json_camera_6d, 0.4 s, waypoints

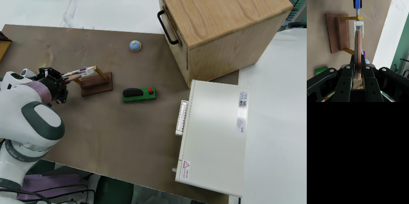R -336 -81 675, 4 -36 93, -21 -91 -34, 12. L -439 -119 845, 97 -23 -10, -25 -91 -34, 15. Camera 810, -18 -33 -93
{"right": {"position": [-0.336, -0.081, 0.675], "rotation": [-0.976, 0.187, 0.110, -0.214, -0.915, -0.343], "gripper": 0.012}, "left": {"position": [-0.439, -0.119, 0.845], "rotation": [0.013, -0.356, 0.934, -0.250, -0.906, -0.341], "gripper": 0.015}}

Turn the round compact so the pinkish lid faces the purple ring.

{"right": {"position": [-0.339, -0.104, 0.715], "rotation": [-0.974, 0.197, 0.112, -0.223, -0.917, -0.330], "gripper": 0.000}, "left": {"position": [-0.439, -0.119, 0.845], "rotation": [0.013, -0.356, 0.934, -0.249, -0.906, -0.342], "gripper": 0.000}}
